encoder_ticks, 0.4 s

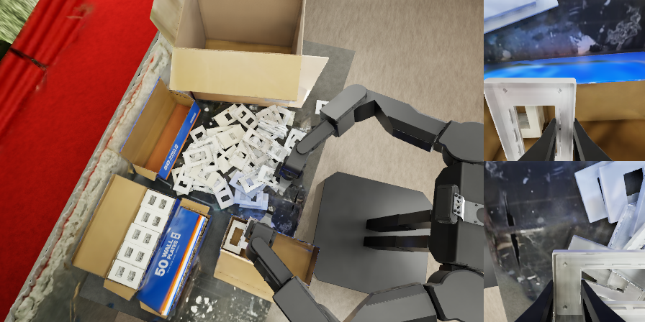R joints -60 25 77 -81 -61 24 73, 457 -53 89, 5 20 -98, 98 -21 1, 24. L joints 75 -28 -90 64 60 -61 -66, 504 168 115, 0 1 -100, -98 17 1, 15. Camera 554 203 1263, 7 -25 -97, -97 -25 -1
1362,2330,2924,1127,1353,2323,2876,24,2906,1726,1021,2775,2728,1354,1302,15

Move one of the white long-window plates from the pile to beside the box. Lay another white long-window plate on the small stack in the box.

1406,2300,2945,994,1370,1994,2920,12,2919,1782,1028,2628,2690,1295,1360,0
